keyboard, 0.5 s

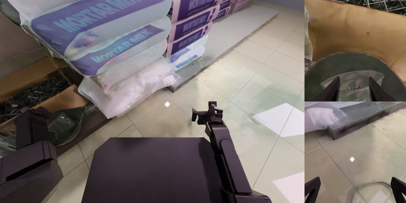R 291 507 234, 8 52 85, 99 -13 -2, 99. L -662 548 211, -53 78 35, 55 0 84, 40. Base. Camera 770, 0 87 50, 100 0 0

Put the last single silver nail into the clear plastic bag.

L> r36 k8 e1 l12
